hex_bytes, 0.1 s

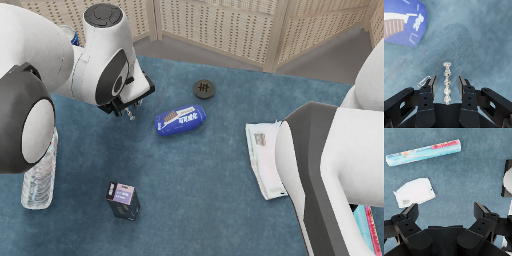R 225 704 282, 0 100 0, -12 0 -99, 85. L -159 1001 574, 0 100 0, -83 0 -56, 34. Camera 1023, 0 89 46, 100 0 0

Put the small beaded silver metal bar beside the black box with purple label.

800800800800800800003800800800800800800FE9
